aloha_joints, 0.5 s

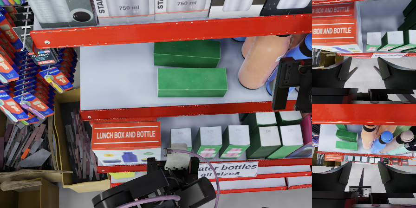R joints -16 58 74 -52 -14 -9, 274 -273 296, 83 1 -56, 0 -100 -1, 87. L joints -71 121 34 28 -53 -49, 216 -30 -81, 85 -4 -52, -7 -100 -4, 87. Camera 18 32 884, 38 -4 -93, -11 -99 0
[-1.233, 2.105, 0.601, 0.494, -0.917, -0.855, 1.00, -0.275, 1.014, 1.298, -0.901, -0.239, -0.156, 1.00]

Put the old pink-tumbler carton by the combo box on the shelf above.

[-1.255, 2.528, 0.815, 0.787, -0.999, -0.840, 1.00, -0.275, 1.014, 1.298, -0.901, -0.239, -0.156, 1.00]
